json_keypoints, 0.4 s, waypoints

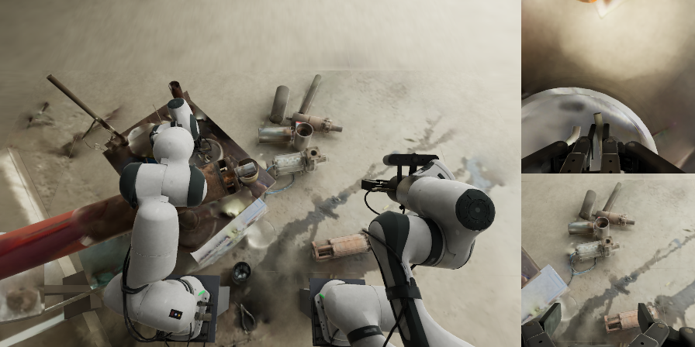R 351 -368 410, 50 0 -86, -1 -100 -1, 89. L 687 345 20, -2 -1 -100, 98 -19 -1, 12. Camera 55 -12 1121, 41 2 -91, 2 -100 -2
{"right": {"points": [290.8, -368.8, 513.6, 351.6, -313.7, 410.4, 350.8, -422.9, 409.4]}, "left": {"points": [688.9, 347.2, 140.3, 702.4, 342.4, 20.1, 671.3, 348.5, 20.5]}}

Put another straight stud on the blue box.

{"left": {"points": [691.0, 349.6, 135.0, 700.4, 347.4, 15.0, 680.4, 351.6, 15.1]}}
